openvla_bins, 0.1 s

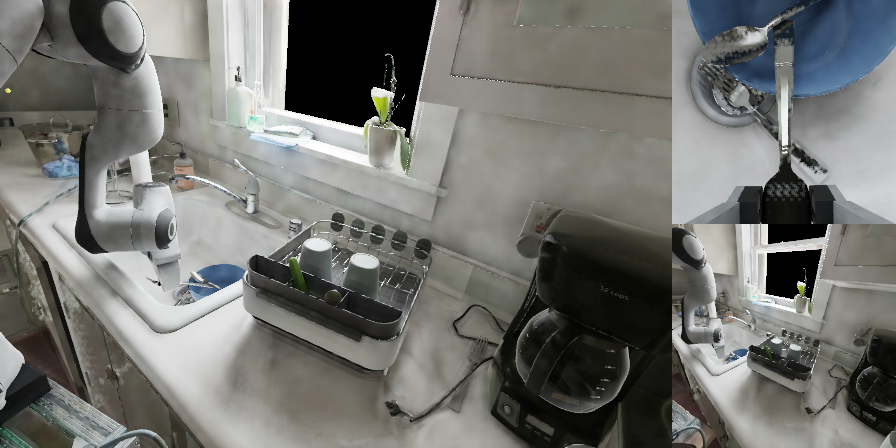R -472 160 899, -12 90 43, 62 40 -67, 26. Camera 496, 12 -90 -43

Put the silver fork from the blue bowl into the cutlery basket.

133 116 116 119 130 122 79
